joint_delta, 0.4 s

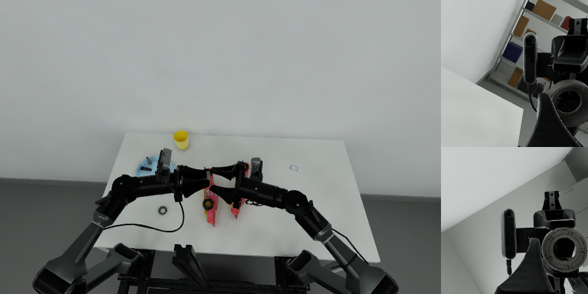R joints 41 60 -59 68 34 48, 168 -6 426, 29 95 -14, -48 2 -88, 55. L joints -22 60 -55 -94 58 65, 169 25 430, 18 -98 1, -88 -15 45, 37. Camera -134 -39 1023, 57 3 -82, 5 -100 -1

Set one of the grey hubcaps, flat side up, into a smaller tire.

R519521479486486502501 L500500500500500500488
